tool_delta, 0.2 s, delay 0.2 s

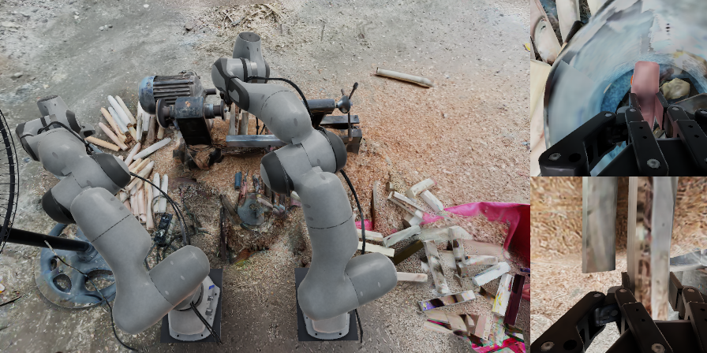R -135 1045 727, -24 96 -13, -97 -23 2, 37. L -739 1170 500, 6 89 -44, -100 8 3, 20. Camera 1245, -1 92 38, 100 1 0

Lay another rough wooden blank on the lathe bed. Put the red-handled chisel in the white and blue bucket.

R500500500500500500463 L494502512500500500480
